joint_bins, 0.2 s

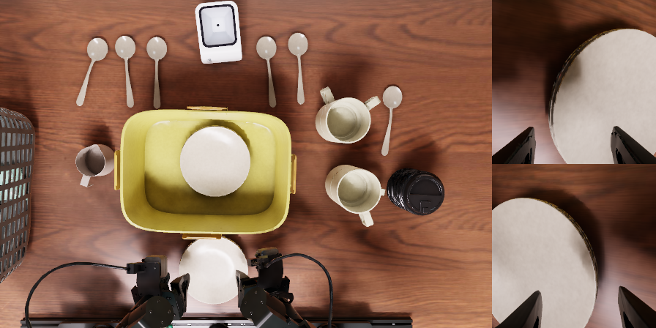R joints 47 60 22 -23 -4 48, 155 -71 68, 28 40 -87, 7 -91 -40, 48. L joints -47 52 21 -30 3 -55, 142 84 69, 29 -37 -88, 7 -91 40, 48. Camera 458 -52 1018, -7 -1 -100, 1 -100 1

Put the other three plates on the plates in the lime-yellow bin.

128 134 123 139 128 128 133 129 132 122 137 129 129 132
